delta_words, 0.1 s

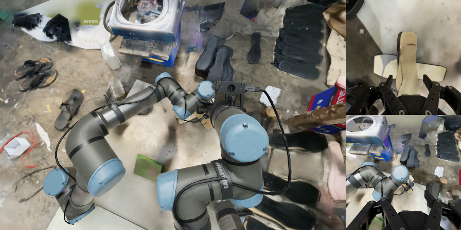R 123 560 170, 6 87 49, 99 0 -12, 88. L 103 929 260, 0 100 1, -83 1 -56, 88. Camera 980, -5 97 23, 100 5 0

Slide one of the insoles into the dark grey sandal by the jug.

L right 3 down 5 near 5
